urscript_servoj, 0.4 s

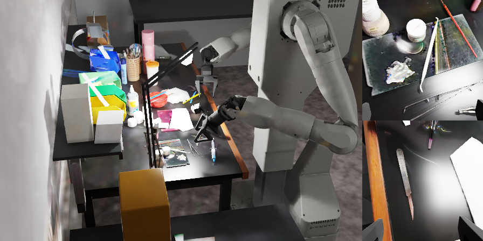R joints 31 -51 3 127 -8 -23 51, 308 -180 112, 17 72 -68, 97 -25 -2, 65. L joints -18 34 -19 -128 43 49 -28, 426 158 105, 68 -20 -71, -27 -96 1, 89. Camera 785 1741 1131, -15 -85 -51, -98 18 0
servoj([0.5364, -0.8863, 0.0608, 2.2104, -0.1399, -0.3975, 0.8911]) # right
rq_move(72) # right
servoj([-0.3167, 0.5861, -0.3265, -2.2321, 0.7546, 0.8541, -0.4806]) # left
rq_move(2) # left

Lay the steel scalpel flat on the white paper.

servoj([0.5362, -0.8870, 0.0588, 2.2119, -0.1324, -0.4021, 0.8885]) # right
rq_move(73) # right
servoj([-0.3188, 0.5892, -0.3269, -2.2325, 0.7573, 0.8458, -0.4978]) # left
